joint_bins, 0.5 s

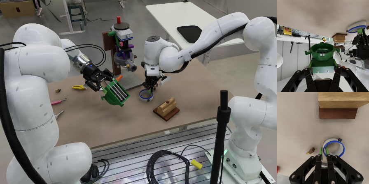R joints 143 -37 -105 -121 -44 122 -145, 466 -96 33, 0 0 -100, -50 87 0, 17. L joints 1 11 -11 -114 -44 76 -41, 370 148 186, -70 -60 -39, 65 -76 -1, 73. Camera -397 231 834, 72 -21 -66, -28 -96 0

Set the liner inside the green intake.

128 127 129 129 128 126 128 1 128 128 128 128 128 128 128 96
